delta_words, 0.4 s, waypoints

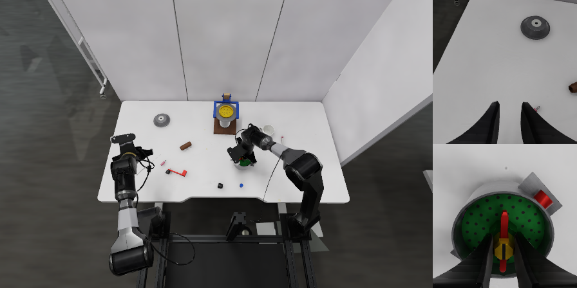R 139 969 450, -1 100 1, -48 -2 88, 18. L -317 798 396, -17 75 64, 97 1 24, 18. Camera 1043, 1 88 47, 100 -1 0

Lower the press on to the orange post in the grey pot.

R down 3 tipnear 1 cw 58 tipleft 1 close 18 L right 0 open 1
